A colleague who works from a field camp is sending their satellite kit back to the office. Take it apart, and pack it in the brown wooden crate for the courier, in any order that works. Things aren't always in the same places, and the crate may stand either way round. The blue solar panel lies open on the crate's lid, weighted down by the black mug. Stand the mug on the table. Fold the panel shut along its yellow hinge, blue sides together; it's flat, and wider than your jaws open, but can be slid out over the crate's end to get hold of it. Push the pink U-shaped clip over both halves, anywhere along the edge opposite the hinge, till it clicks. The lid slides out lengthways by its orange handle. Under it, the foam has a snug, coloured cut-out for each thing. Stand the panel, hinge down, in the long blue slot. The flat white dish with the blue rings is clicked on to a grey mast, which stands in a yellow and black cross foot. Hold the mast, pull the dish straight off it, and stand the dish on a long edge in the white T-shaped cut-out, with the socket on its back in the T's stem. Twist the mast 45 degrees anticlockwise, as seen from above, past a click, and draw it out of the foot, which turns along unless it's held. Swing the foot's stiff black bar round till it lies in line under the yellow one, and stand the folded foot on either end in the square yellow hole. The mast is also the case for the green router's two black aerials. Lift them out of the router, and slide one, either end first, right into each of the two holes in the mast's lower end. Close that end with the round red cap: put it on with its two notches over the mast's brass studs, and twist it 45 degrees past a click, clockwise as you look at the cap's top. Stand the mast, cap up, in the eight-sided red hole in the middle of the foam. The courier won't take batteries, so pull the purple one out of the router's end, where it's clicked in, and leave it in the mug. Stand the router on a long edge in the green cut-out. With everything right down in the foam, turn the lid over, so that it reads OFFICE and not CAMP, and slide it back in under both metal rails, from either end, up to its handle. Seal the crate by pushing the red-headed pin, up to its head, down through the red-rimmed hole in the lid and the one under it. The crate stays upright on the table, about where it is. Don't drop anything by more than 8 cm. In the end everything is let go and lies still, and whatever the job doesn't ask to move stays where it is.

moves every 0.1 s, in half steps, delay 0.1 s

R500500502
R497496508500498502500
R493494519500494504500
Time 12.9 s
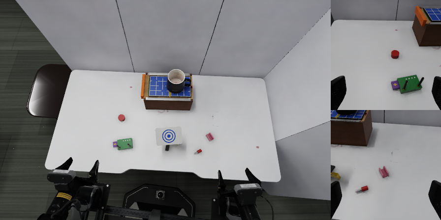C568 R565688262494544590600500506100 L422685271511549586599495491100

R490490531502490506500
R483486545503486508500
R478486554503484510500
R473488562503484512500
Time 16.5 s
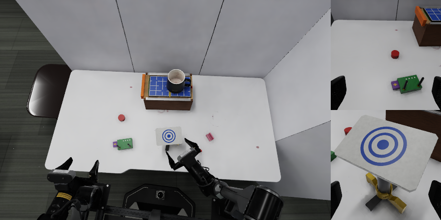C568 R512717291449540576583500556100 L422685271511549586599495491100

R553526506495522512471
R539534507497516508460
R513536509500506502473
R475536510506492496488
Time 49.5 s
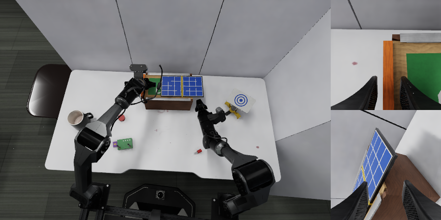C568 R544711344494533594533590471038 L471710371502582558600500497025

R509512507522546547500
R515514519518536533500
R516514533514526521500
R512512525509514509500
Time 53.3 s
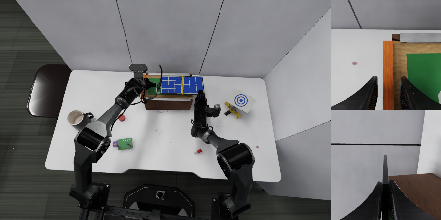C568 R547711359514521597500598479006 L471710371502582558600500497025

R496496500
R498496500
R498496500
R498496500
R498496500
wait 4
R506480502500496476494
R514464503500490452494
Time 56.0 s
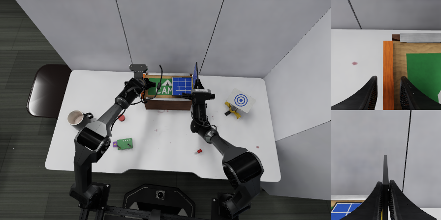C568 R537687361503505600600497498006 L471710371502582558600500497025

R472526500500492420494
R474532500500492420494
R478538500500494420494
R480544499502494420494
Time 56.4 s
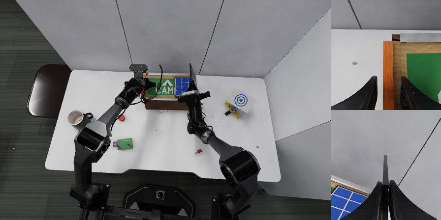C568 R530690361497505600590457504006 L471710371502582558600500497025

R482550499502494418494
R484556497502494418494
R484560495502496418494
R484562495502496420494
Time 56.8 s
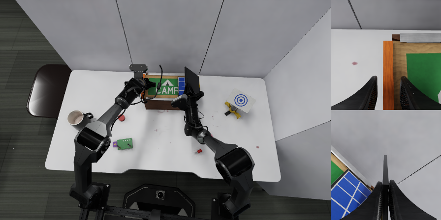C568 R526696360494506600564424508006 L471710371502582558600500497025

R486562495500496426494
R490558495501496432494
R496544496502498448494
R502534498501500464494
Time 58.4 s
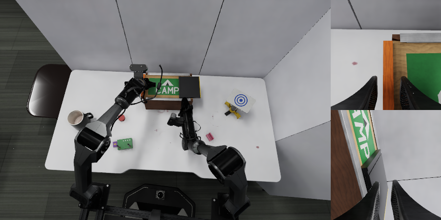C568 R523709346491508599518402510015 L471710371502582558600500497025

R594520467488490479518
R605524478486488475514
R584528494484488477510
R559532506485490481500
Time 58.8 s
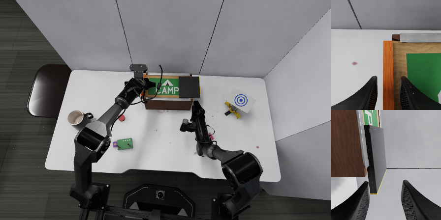C568 R537709341487513598507401514036 L471710371502582558600500497025

R528532522489494489500
R510530531491496493500
R506526526494500496500
R507528514494500496500
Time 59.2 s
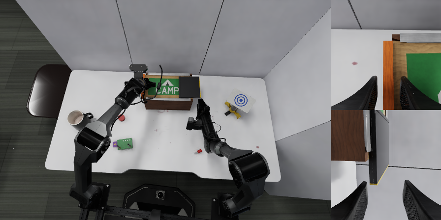C568 R541710344484517597501401517039 L471710371502582558600500497025

R508530503494502496500
R508528501494502496500
R508526501494502498500
R508524501494502498500
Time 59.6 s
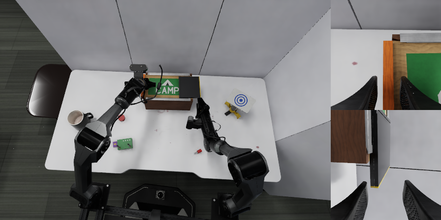C568 R541711345483518597500402518039 L471710371502582558600500497025

R508518501
R506512500
R504506500
R502504500
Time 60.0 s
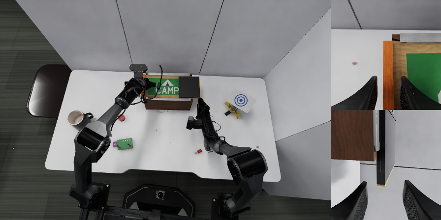C568 R542713345484519597500402519039 L471710371502582558600500497025

hold
hold
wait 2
R497504512500498500500
R494506525500496498500
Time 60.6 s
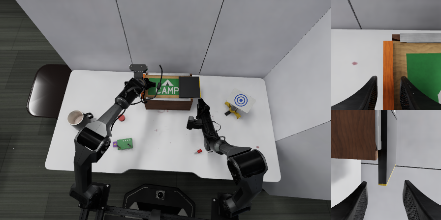C568 R542714346484520597500402520039 L471710371502582558600500497025

R490506533
R491506537
R491506537
R493506537
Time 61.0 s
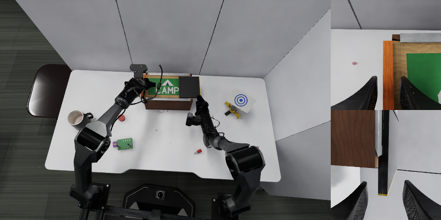C568 R541715351483520596499402520039 L471710371502582558600500497025

R493506537
R493506537
R494502525
R497498512
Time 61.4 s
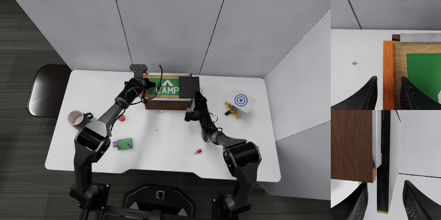C568 R540716357483520596499402520039 L471710371502582558600500497025

R498490502500498500487
R500484500500498500487
R500474500502498500480
R500464500504498500486
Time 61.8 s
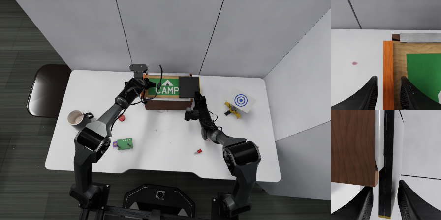C568 R540717358482522596499402522023 L471710371502582558600500497025

R500458500504500502480
R500460498502500502485
R500478496500500500488
R500488496498500500488
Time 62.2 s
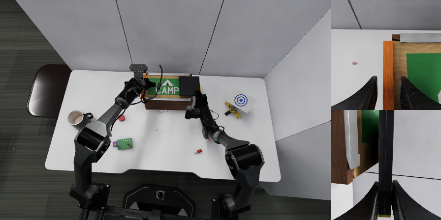C568 R540712358482520596499402520012 L471710371502582558600500497025

R500490498500500500488
R500490498
R500492498
R502492498
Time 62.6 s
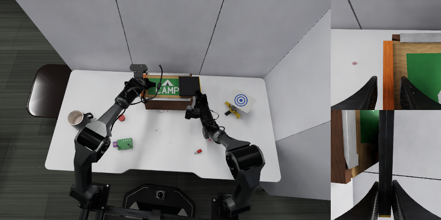C568 R540711358482520596499402521012 L471710371502582558600500497025

R500492498
R500492500
R500494500
R500496500
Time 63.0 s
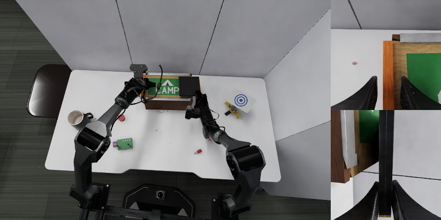C568 R540711358482521596499402521012 L471710371502582558600500497025

R500496500
R500496500
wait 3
R500484500 L500514500
R498472502498500500490 L500526502
R502456500490500501490 L500536502
R504444500486502501490 L498540504
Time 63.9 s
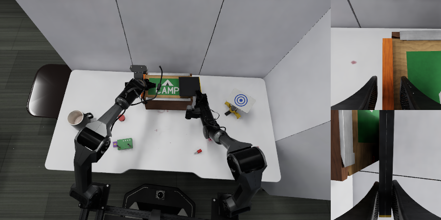C568 R540710357482523595498403523012 L471712370502582557600500496025

R507426487480502503490 L498532504
R510414473476502504490 L498522504
R506434479484500505490 L494512502
R503460492492500505490 L488508503
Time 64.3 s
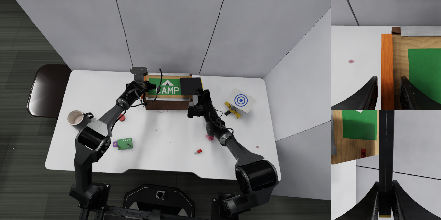C568 R541700353482536592498407536012 L471715371503582558600499496025

R502480504 L478508504
R503486508 L470504504
R503480510 L454498505500498500494
R503478510506502502490 L442494504502500500494
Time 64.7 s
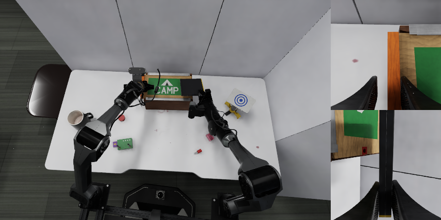C568 R541699352481540590498408540012 L468716371502582557600500497024

R501482508506502502490 L428496505
R500488504 L420498506
R500492502 L420500504
R500492502 L422502504
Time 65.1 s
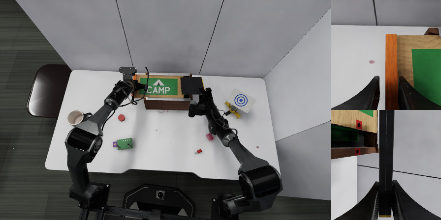C568 R541698353482538590498408539012 L455715371502582558600499497020

R500494502 L430500503500500502489
R500494502 L436500503500500502489
L444500502500500502486
L450500502502500500486
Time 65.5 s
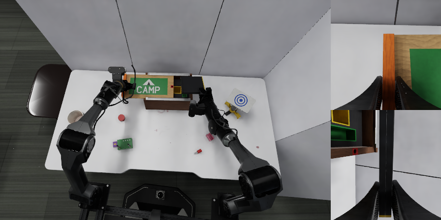C568 R541697353482537591499407538012 L445715371501582557600500498014

L468500502502500500487
L484498503
L494498502
L494498502
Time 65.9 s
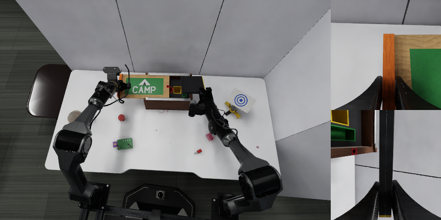C568 R541697353482537591499407537012 L440716371502582558600499498014

L494498502
L494498502
L496498502
L496498502
L496498502
hold
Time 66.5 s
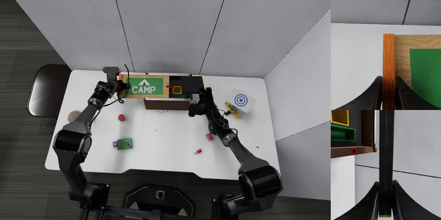C568 R541697353482537591499407537012 L440716372502582558600499498014

hold
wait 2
L472500502
L442498502
L418498504
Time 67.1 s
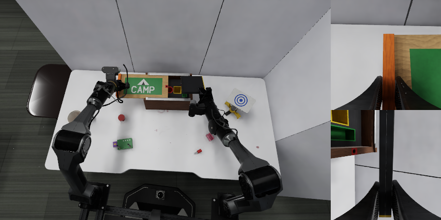C568 R541697353482537591499407537012 L437716372502581558600500497014

L410498505
L412498503
L416498502500500500490
L418500506
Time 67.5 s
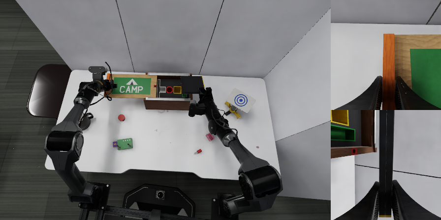C568 R541697353482537591499407537012 L421716372501582557600500498014

L421504510502500502490
L425522522
L428538531500502504490
L435560539500502506490
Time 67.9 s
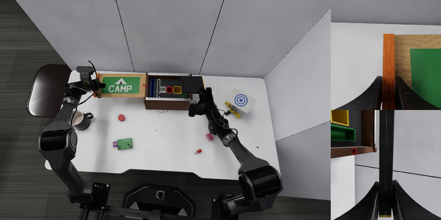C568 R541697353482537591499407537012 L407717374500581558600501499014

L441576541500502506490
L459580537
L472578534502500502490
L488568527
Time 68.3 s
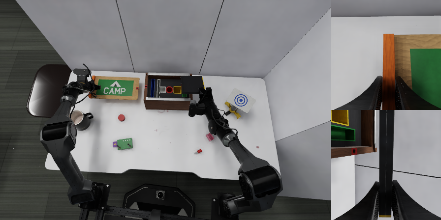C568 R541697353482537591499407537012 L397731378498582557600505497014

L497558520
L503544514
L505532512
L505518508
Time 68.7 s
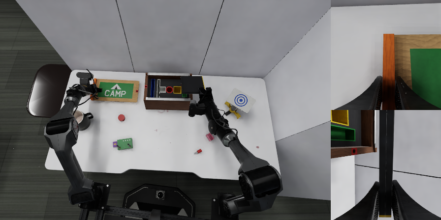C568 R541697353482537591499407537012 L396741380497582557600506496014

L504510506
L506506504
L506504502
L506504502
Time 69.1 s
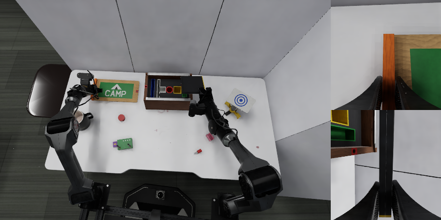C568 R541697353482537591499407537012 L395742381497582558600506496014

L506504502
L506504502
L504504502
L504504502
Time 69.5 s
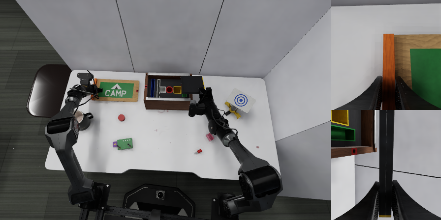C568 R541697353482537591499407537012 L396742381498581558600505497014

L504502500
L504504500
L502502500
hold
L500502500500500500514
L502502500500500500514
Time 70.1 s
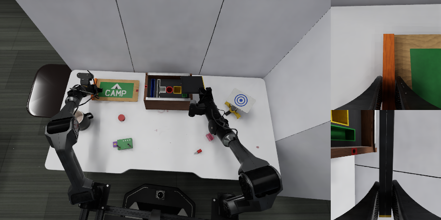C568 R541697353482537591499407537012 L396742381498581558600505497015

L502502500500500500510
hold
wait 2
L502474500
L502448502
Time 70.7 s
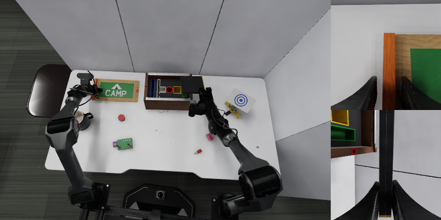C568 R541697353482537591499407537012 L396743381498581558600504498026

L524422504502500498500
L547402507504502494500
R463502511502506526490 L577396504503502490500
R425502520504512550490 L598398503503500486500
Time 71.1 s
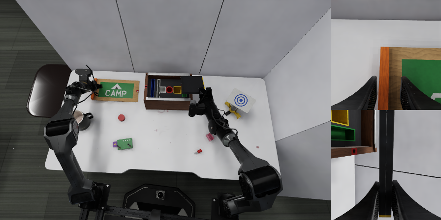C568 R541696353482537591500407537012 L399732382499580559600502499026

R399504524505516568490 L618402497501498482500
R393510522506518574490 L632404492500498478500
R399514514506520574490 L637404484500498476505
R400514509508520574490 L639404478500496476505
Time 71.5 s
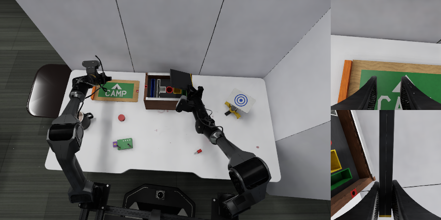C568 R525696357479526594534412532012 L419716383507579561600491501027

R402512499508520574490 L636404468498494476505
R401510491509518572490 L631402460498494476500
R392508476509516568490 L627402450498494476500
R385506464509514564490 L624402443496494476500
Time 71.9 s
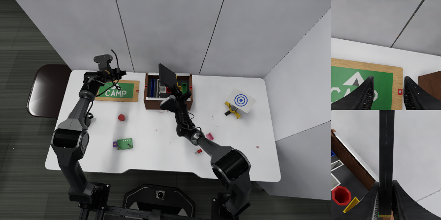C568 R508696357482513597570432522012 L442701379516577562597476504033

R424508472505508542490 L619402433496492474500
R465508485501504520490 L615402427494492474500
R496510498 L604406422494490474500
R506510506 L594410421494490476500
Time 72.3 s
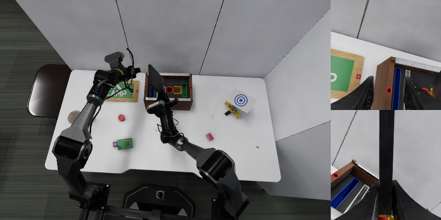C568 R495696352483506598584449517012 L464686370525575561592462509033

R504510504 L579426430494490478500
R502510504 L568442441495492482500
R502510504 L548476472497494488500
R500506502 L534504497498496494500
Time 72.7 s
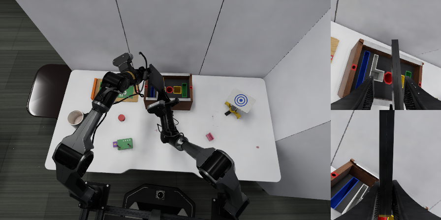C568 R496696352484506599585449517012 L478674360532573561585450515033

L515510507
L505508508
L500502504
hold
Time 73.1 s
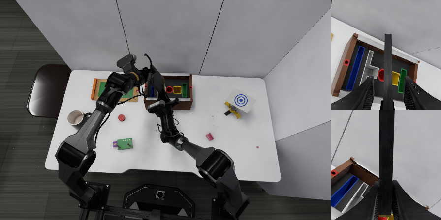C568 R496697353485507599584449516012 L481676360533573560584448517033

hold
hold
hold
hold
hold
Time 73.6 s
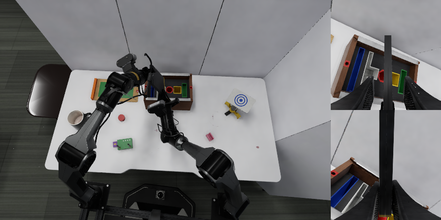C568 R496697353485506599584449516012 L481675360532573561584449517033

hold
L505512510
L509524519498498500500
L512532527
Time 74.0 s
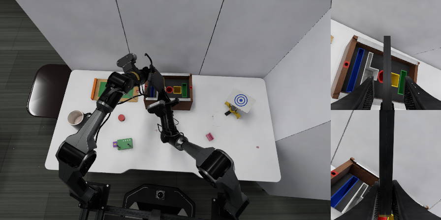C568 R496697353485506599584449517012 L482676361532573561584449517033

L512536529
L512536529496498500500
L512534529
L505522520
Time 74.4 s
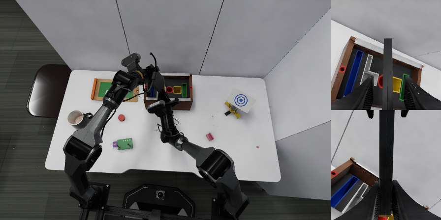C568 R496697353485506599584449517012 L484682366531574560585450518033

L501512508
L498502502
L496498502
L496498502500498500466
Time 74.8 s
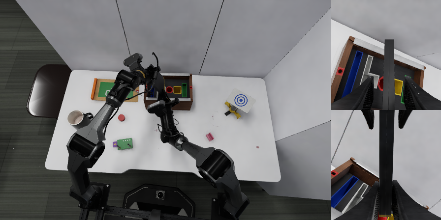C568 R496697353485506599584449517012 L485684367531574559585450518033

L496498502500498500466
L496498500500498500482
L498500500500498500489
L498500500500498500489
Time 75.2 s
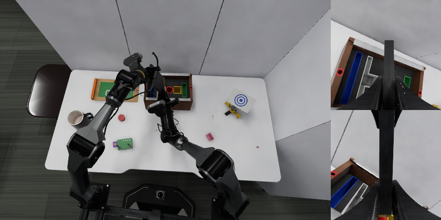C568 R496697353485506599584449516012 L485684367531574560585450518012

L498500500500498498489
hold
hold
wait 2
R500502500500500500514
